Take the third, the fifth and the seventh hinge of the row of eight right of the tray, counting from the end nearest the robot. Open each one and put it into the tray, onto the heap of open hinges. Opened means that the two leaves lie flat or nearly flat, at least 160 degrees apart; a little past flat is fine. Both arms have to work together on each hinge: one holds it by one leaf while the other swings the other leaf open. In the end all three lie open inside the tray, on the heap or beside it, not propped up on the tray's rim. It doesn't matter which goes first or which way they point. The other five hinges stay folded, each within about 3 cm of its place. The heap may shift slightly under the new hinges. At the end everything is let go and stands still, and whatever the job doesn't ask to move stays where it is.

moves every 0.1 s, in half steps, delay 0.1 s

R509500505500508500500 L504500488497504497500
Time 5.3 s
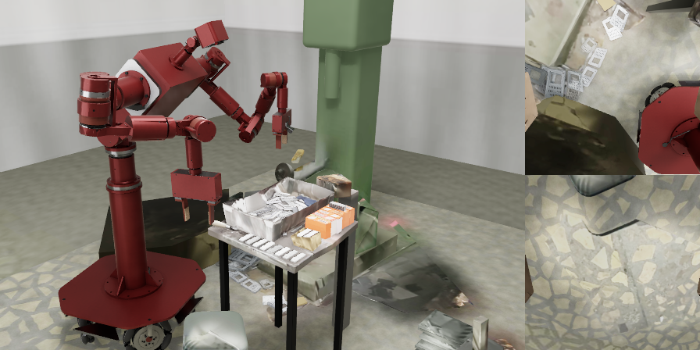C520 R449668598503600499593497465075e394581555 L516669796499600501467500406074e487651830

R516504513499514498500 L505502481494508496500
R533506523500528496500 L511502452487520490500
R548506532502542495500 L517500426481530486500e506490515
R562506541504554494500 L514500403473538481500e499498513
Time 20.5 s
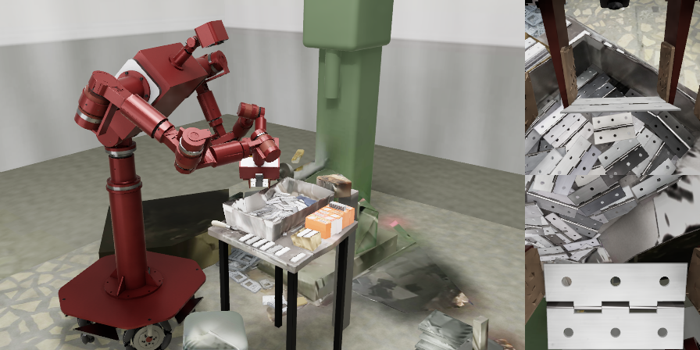C520 R493680698500584555400499500063e441622610 L494668705500557418400501501074e460666814

R514550471443498498490 L498496585
R513562464435498499490 L498496585500498500500
R512574471442498500490 L497498562
R511586478451498501490 L497500536
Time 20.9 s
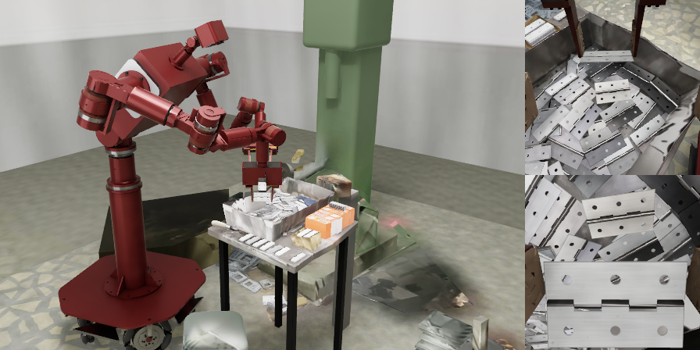C520 R496692691500599514400500500063e449613626 L494666723501557418400501500074e457666827

R504574490472500501490 L500500515
R500554500491500499490 L502502504e491504493
R500540500 Le491504489
R500528500
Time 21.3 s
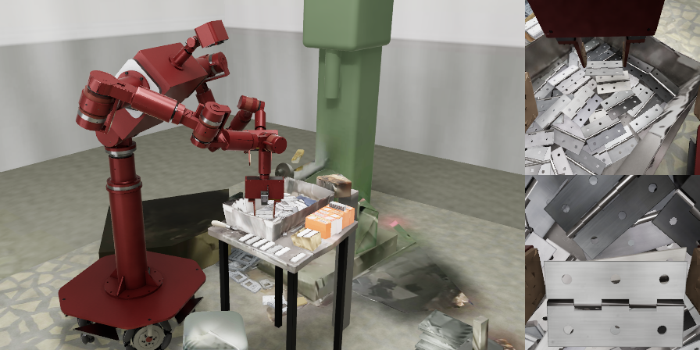C520 R498707688499600496400500501063e449614643 L494666726500557418400501500074e455666830

R498512501500500500514
R500502500500500500512e496510500
hold
hold
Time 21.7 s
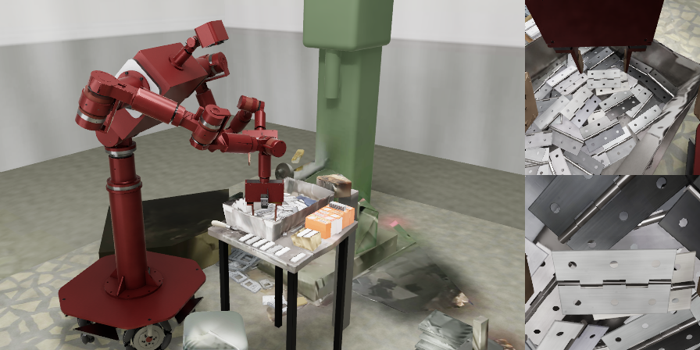C520 R498709689500600496400500500074e448616645 L493666726500557418400501500074e455667829

hold
hold
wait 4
R500488500500498500500
R500474500500496500500
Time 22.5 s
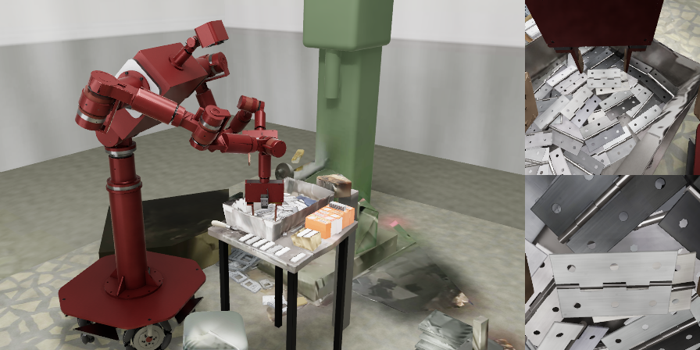C520 R497709689499600495400499500074e448616644 L493666726500557418400501500074e455667829

R499444498497494499500
R501416497497490499500
R507400475495478498500
R512394452494470496500
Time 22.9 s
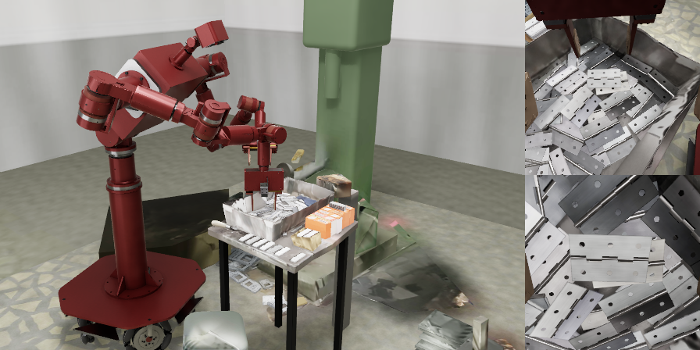C520 R497695688500600494400500492074e450611639 L493666726500557418400501500074e455667829

R522424417491460495500e506468426
R526458390490450496500e497480415
R526486379490450496500
R528502374490452496500
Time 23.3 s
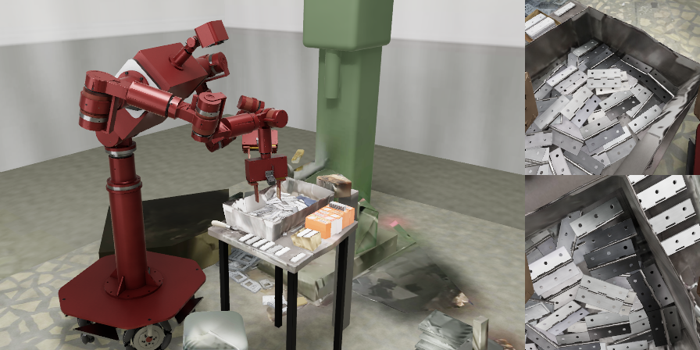C520 R502681669507599489409501458074e451604623 L493666726500557418400501500074e455667829

R526538390490458496500
R523568404492464497500
R511596442496478500500
R503614475497492499500
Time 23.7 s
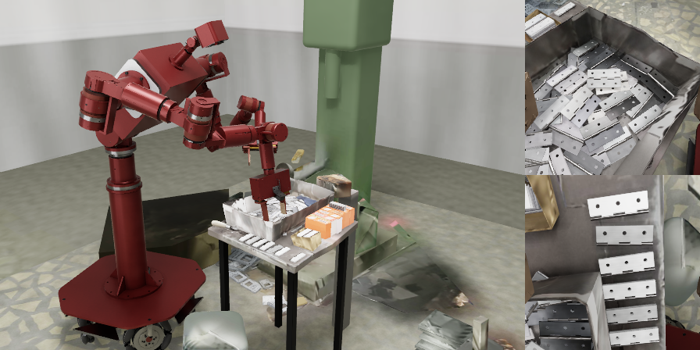C520 R507691647514598486426500432074e447606609 L493666726500557418400501500074e455667829

R500600494
R497578503
R499552503
R498532501
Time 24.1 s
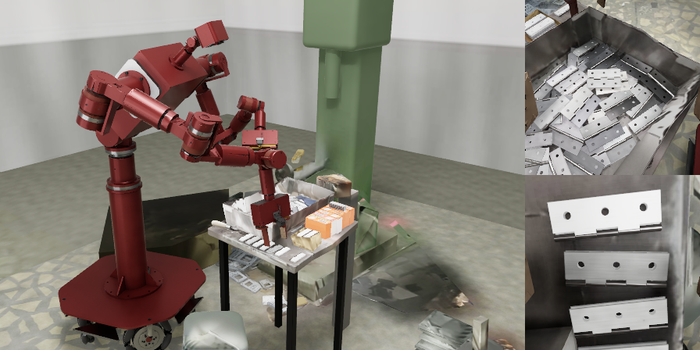C520 R507710645514598485428500430074e445616612 L493666726500557418400501500074e455667829

R498516501
hold
hold
hold
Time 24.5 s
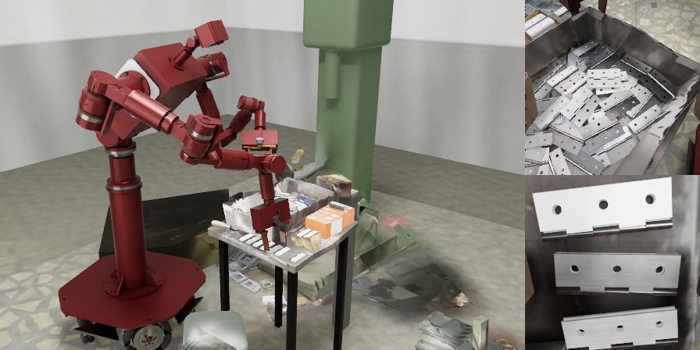C520 R507713645514598485428500430074e444618613 L493666726500557418400501500074e455667829

R502502499
R501506497
R499508498500502500500
R499512498
R500510500
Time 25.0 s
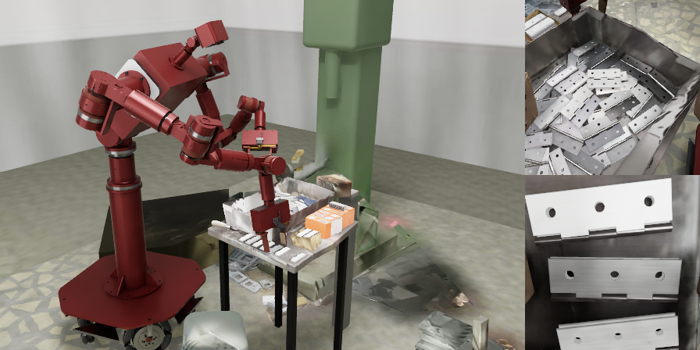C520 R507715645514598485428500431074e444618614 L493666726500557418400501500074e455667829

R500506500
hold
hold
hold
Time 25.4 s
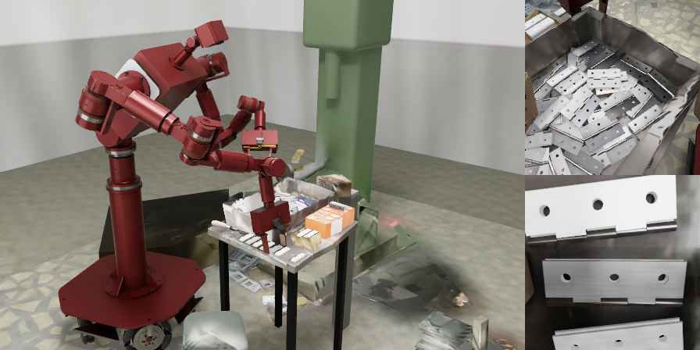C520 R507716645514598485428500431074e444619614 L493666726500557418400501500074e455667829

hold
R500502500
hold
R500502500502502499476
R502502499502502499476
R502500499500500500488
R498500501500500500488
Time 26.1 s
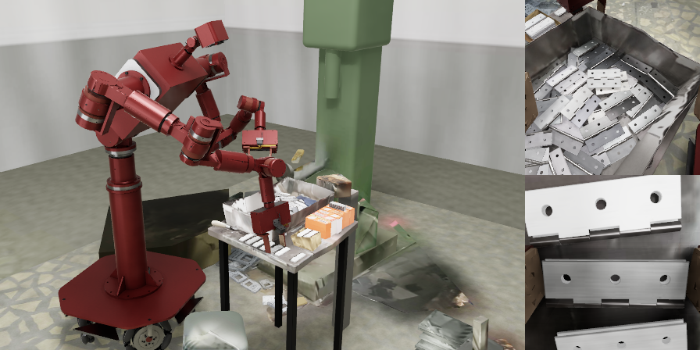C520 R507716645515598485428500431063e444619614 L493666726500557418400501500074e455667829

R500500500500500500488
R500486500
R500472500
R502438499
R502408499
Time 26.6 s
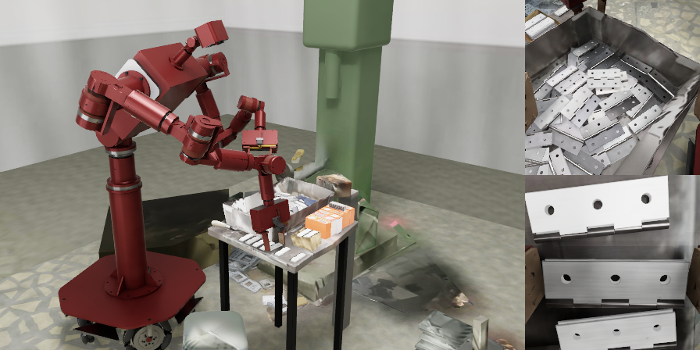C520 R507712645514598485428500431063e445617612 L493666726500557418400501500074e455667829

R501388502503502501490
R497376508505504502490 Le494504490
R489390546520518507490 Le491504489
R480410582536532513490
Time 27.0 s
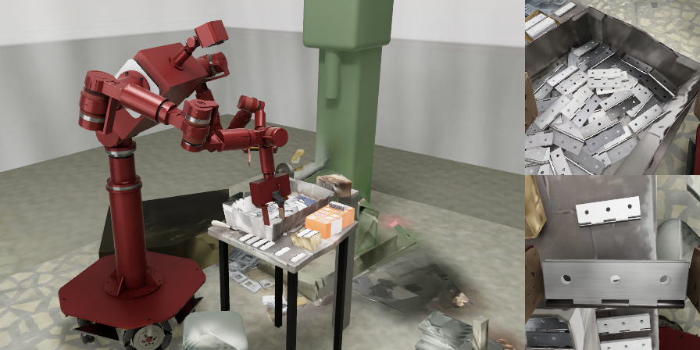C520 R506687648512599489425502434063e446606607 L493666726500557418400501500074e454667828

R473448608546538518490
R469480623552544522490
R464496627555546523490 L500506489
R466498628557546522490 L500516478
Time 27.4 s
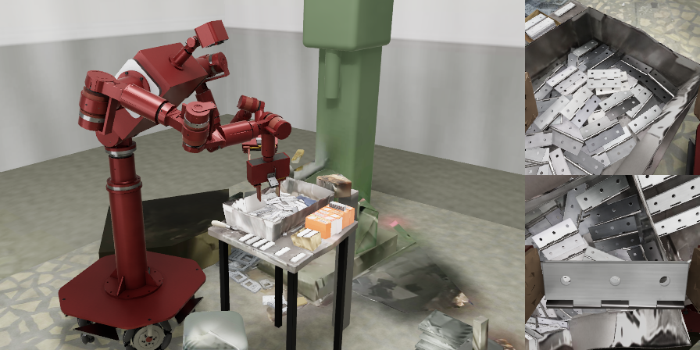C520 R500677672500597524407509464063e446609608 L494667726500557418400501500074e454667827

R469498614551540520490 L500534452
R472500600544536518490 L501548428
R481500569529526512490 L500544426e482506445
R488500539518514506490 L500538433e483504449
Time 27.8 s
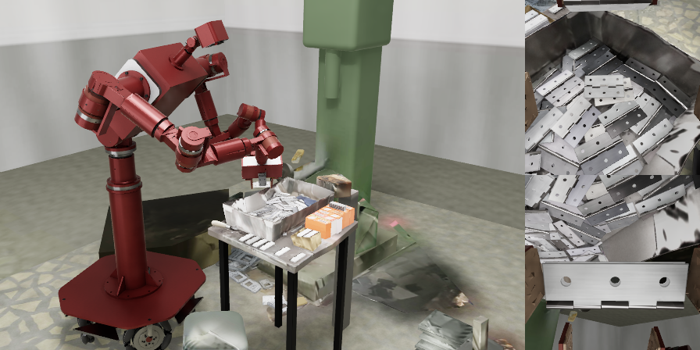C520 R494677696499582557400502495063e441622608 L494675715500558418400501500074e452668821

R496500517508506503490 L499524451
L500514470
L500504485
hold
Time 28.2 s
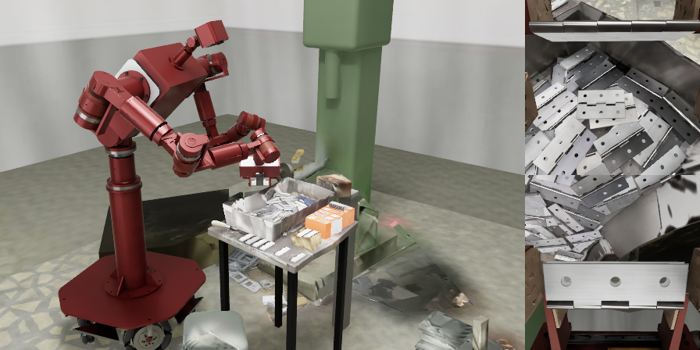C520 R494677699501579561400501500063e439626608 L494680706500558418400500500074e450669814

hold
hold
L500502496
L501502491498500501500
L500502485
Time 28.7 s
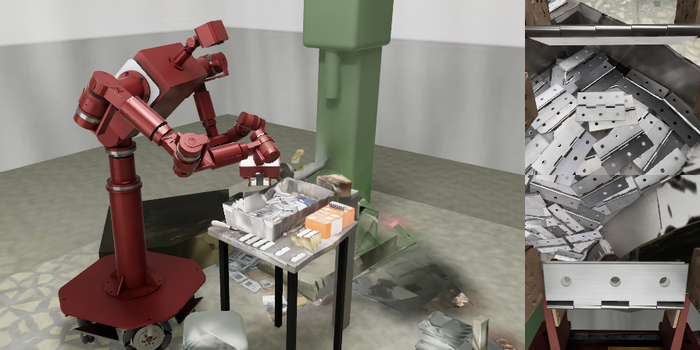C520 R494677699501579561400501500063e439626608 L494680705500558418400500500074e450669813

L500502478
L501502476
L501502476
L501500480
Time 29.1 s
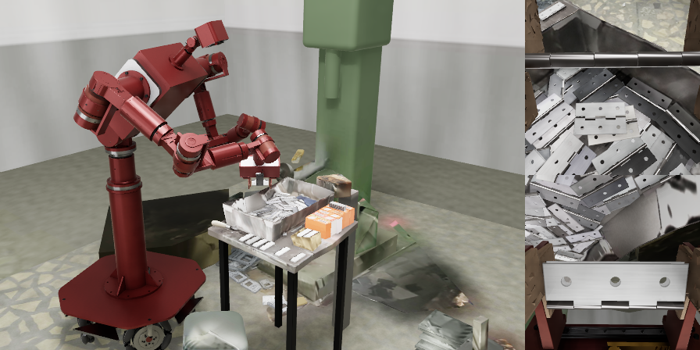C520 R494677699501579561400501500063e439626608 L494681700500557418400500500074e451668810

L501500487e515496505
L500500494499500498476e513498510
L500500500499500498476
L500500500500500500488
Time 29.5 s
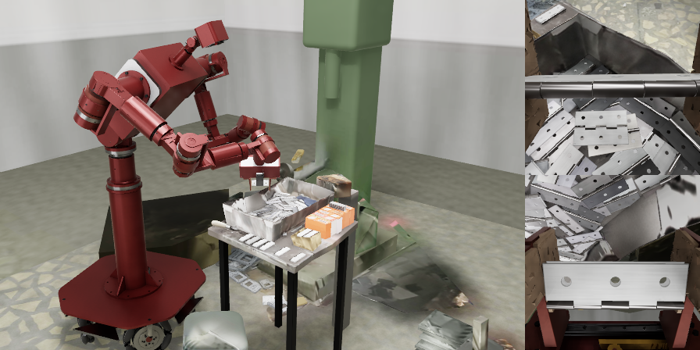C520 R494677699501579561400501500063e439626608 L494681698500557418400500500063e453668809

L500500500500500500488
L500500500498500501488
L500498504
L501498508
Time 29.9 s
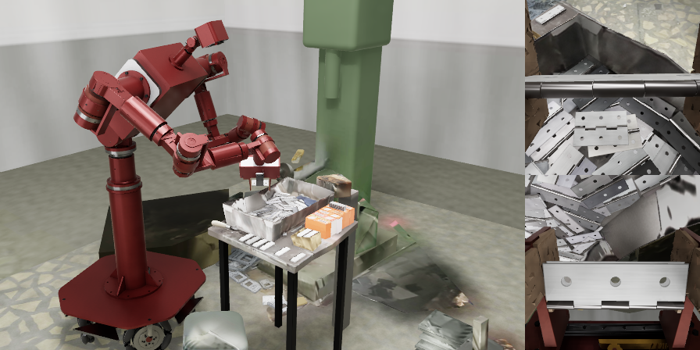C520 R494677699501579561400501500063e439626608 L494681698500557418400500500063e453668810

L500498515
L499496520
L500498522
L501498523
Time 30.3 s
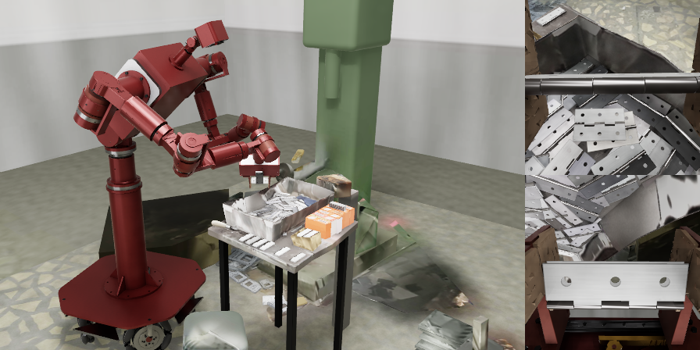C520 R493675701500578563400500500063e439626609 L493680700500556417400500500063e453668812

R500502496 L500494522502500499504
R500504494 L500492522
R500506496 L501484517500500500490
R501504497 L501480513
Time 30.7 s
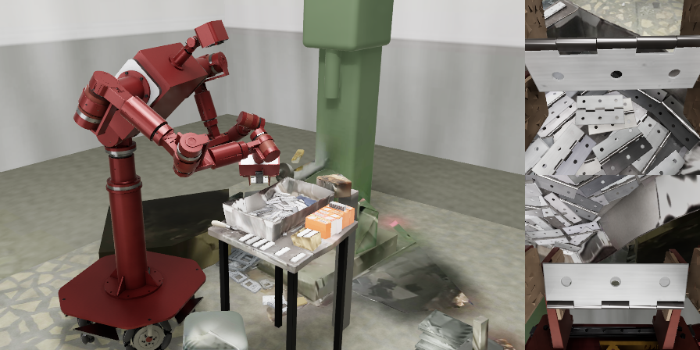C520 R493675701500578563400501499063e439626609 L493679705500557418400500500063e453668815

R500504496 L500478506500500500504
R500504496 L500476500
R502504495 L500476496499500498490
R501502497 L501478491
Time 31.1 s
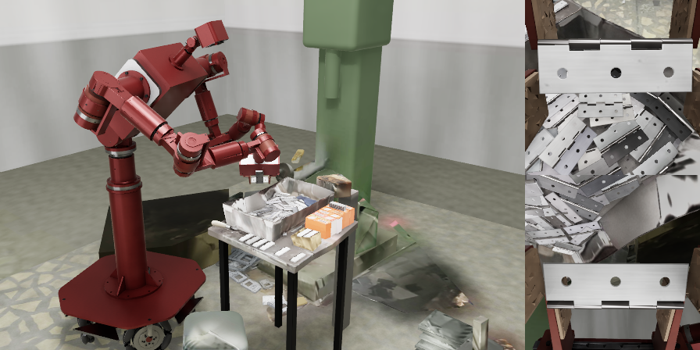C520 R493675701500578563400501499063e439626609 L494676707500559419400500500063e454668815

R501504497 L501480480498502501504
R500504496 L502480473
R500504496 L502484480497500499490
L500494489
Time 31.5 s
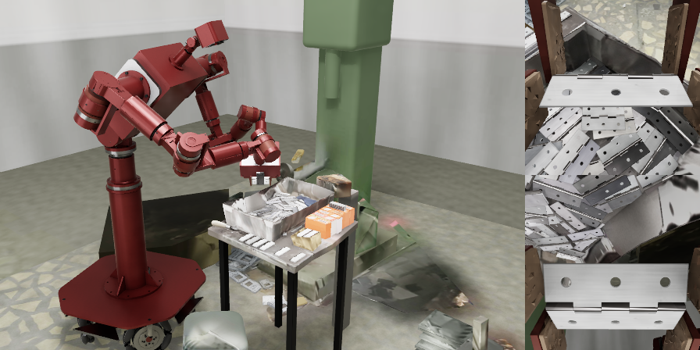C520 R494676699501579561400501500063e439625608 L494672704500558419400500499063e456667811

L500496494500500500504
hold
hold
L499498498497500499490
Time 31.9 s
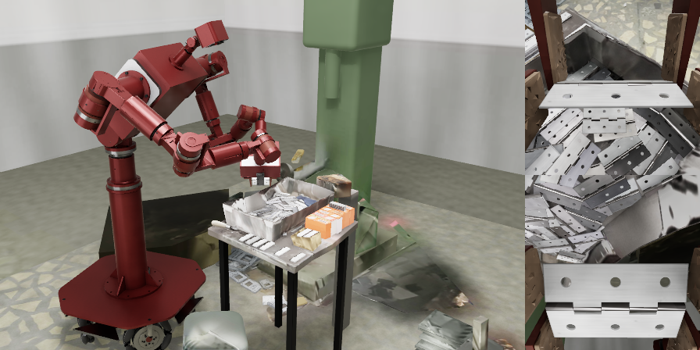C520 R494676699501579561400501500063e439625608 L494671703500559419400500499063e457667810

hold
L500498500498500501504
hold
hold
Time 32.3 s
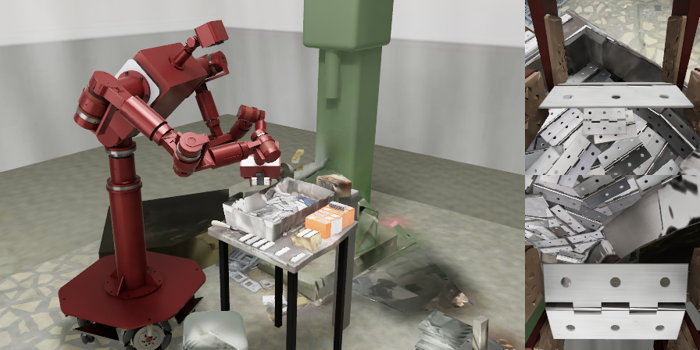C520 R494676699501579561400501500063e439625608 L494671703501558418400500499063e456667810

hold
L500494496
L499490492
L499492492
L500496496500500500490
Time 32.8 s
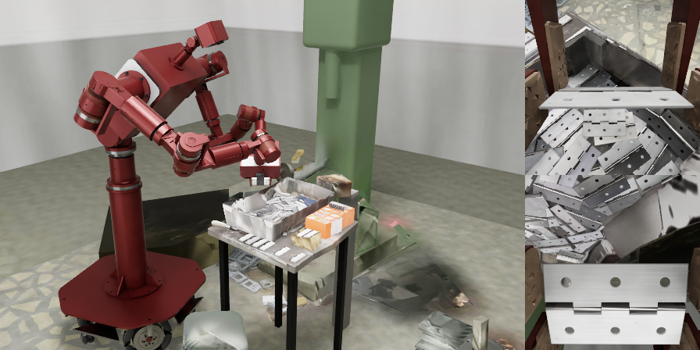C520 R494676699501579561400501500063e439625608 L494671702501558419400500499063e457667809

hold
L499498498500500500504
hold
hold
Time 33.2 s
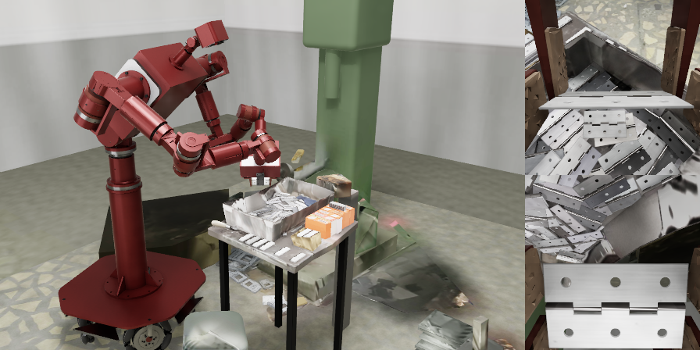C520 R494676699501579561400501500063e439626608 L494670702501558419400501500063e457667809

hold
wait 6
L500500500500500500514
L500500500498500501511
hold
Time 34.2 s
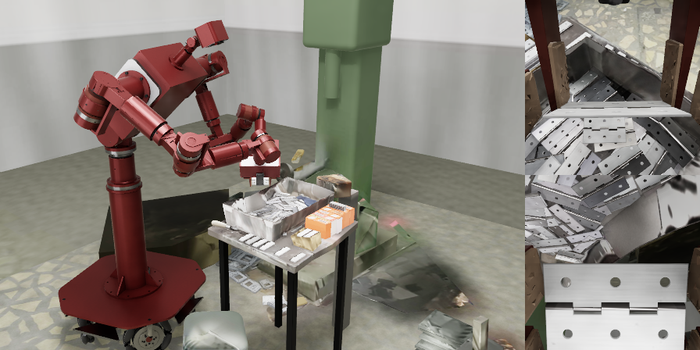C520 R494677699501579561400501500063e439626609 L494669701501557418400501500072e457667809

hold
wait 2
R498504501495496498490 L502500514
R498508501491490495490 L500500526
R498518501482480492490 L499498555
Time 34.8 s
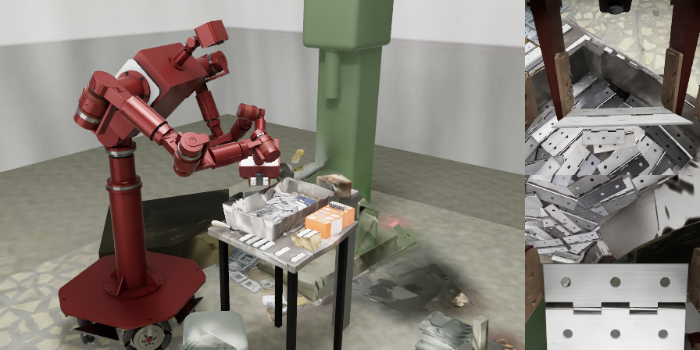C520 R493677700499580560400501498063e440625610 L494668702500556417400501500074e457667811

R497526503470472491490 L499496581
R497534508462462486490 L498496590
R497540508454456482490 L498496590
R497546508452456483490 L498498564
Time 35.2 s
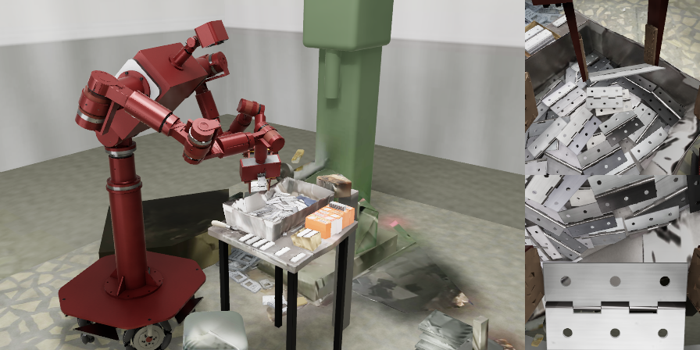C520 R492684700495593537404506472063e446618621 L494667719500556417400501500074e455667822

R498552510454454482490 L498500538
R497566508456458483490 L501500517
R497576508462464486490
R499566507479478491490 Le492504490
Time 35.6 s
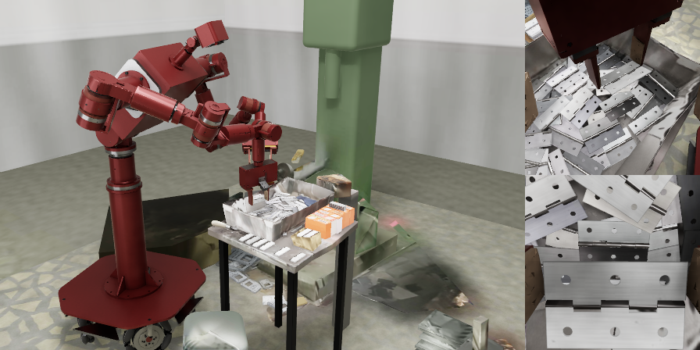C520 R492698701502600502419503441063e449614641 L494667726500556417400500500074e453667829

R498552505492492497490 Le491504489
R497540499
R496528502
R498512501501500502514
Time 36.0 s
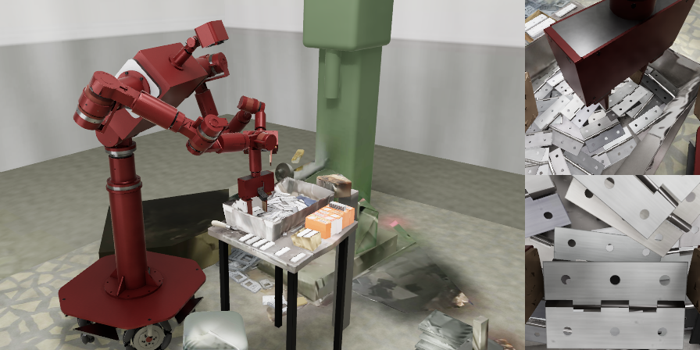C520 R492708702505600496423501436063e444623650 L494667726500556417400500500074e452668828

R500504500500500500512
hold
hold
hold
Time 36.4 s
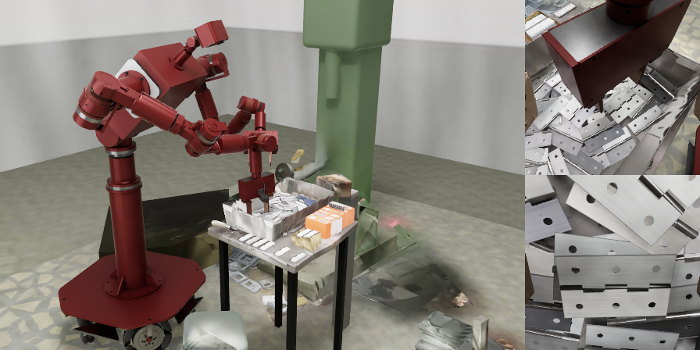C520 R492709702504600495423500436074e443624651 L493667726500556417400500500074e452668828

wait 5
R500486500
R500474500
R498448501
R499422498500498500500
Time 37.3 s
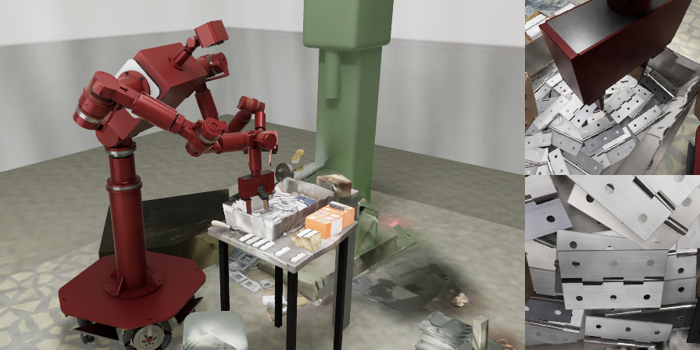C520 R491705702504600495424500436074e444623649 L493667726500556417400500500074e452668828

R502404478500496500500
R500394459499494498500
R498422423497494499500
R498452395497492499500
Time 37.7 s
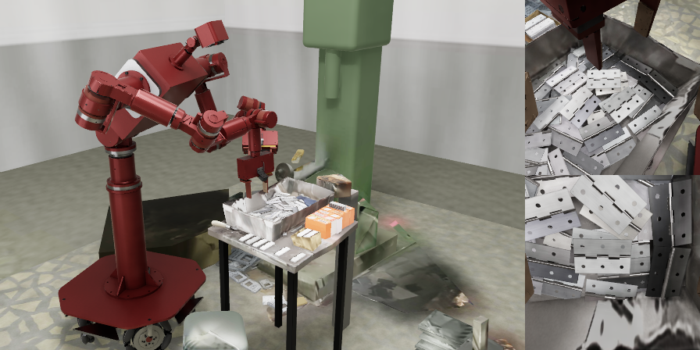C520 R491685695505600495426501433074e448617639 L493667726500556417400500500074e452668828

R496478380497492499500
R496496374497494499500
R496506374497494499500
R494512375497494499500
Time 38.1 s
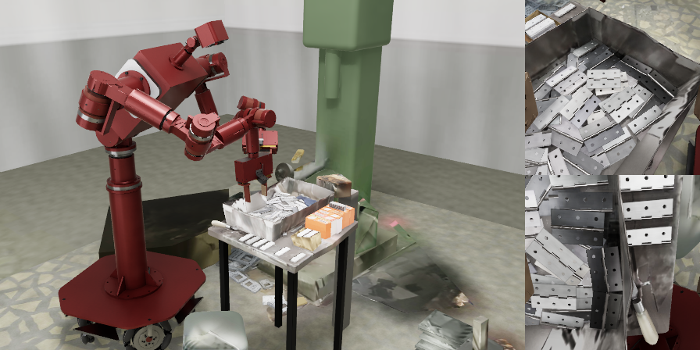C520 R490681670506600494430500429074e446617616 L493667726500556417400500500074e452668828

R496546396499494498500e458524418
R496578413499496498500e453538439
R495600450
R498610479
